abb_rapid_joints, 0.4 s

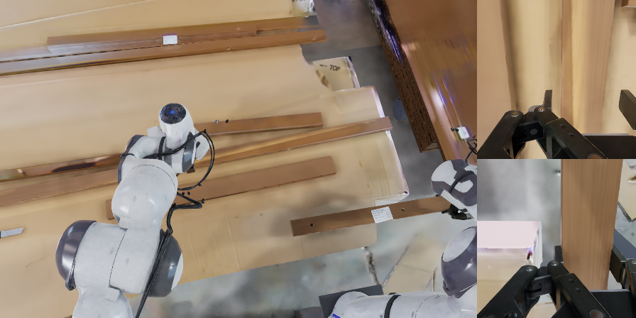R joints -4 -2 -47 -150 0 148 -142, 273 -661 105, 1 3 -100, -100 1 -1, 49. L joints -34 33 14 -110 -13 143 74, 585 102 43, 0 -1 -100, 100 3 0, 70. Camera 97 19 1260, 35 -6 -93, -18 -98 0
T_ROB_R: MoveAbsJ [-3.6,-1.8,-47.5,-149.9,0.2,147.7,-141.8], vmax, fine, tool0;
T_ROB_R: g_MoveTo 48.8;
T_ROB_L: MoveAbsJ [-34.2,33.4,13.6,-110.3,-12.6,142.9,74.1], vmax, fine, tool0;
T_ROB_L: g_MoveTo 69.6;

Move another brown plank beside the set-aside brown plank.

T_ROB_R: MoveAbsJ [-3.7,1.0,-47.7,-145.9,0.8,146.0,-142.2], vmax, fine, tool0;
T_ROB_R: g_MoveTo 8.7;
T_ROB_L: MoveAbsJ [-34.2,33.2,13.7,-110.6,-12.5,142.9,74.2], vmax, fine, tool0;
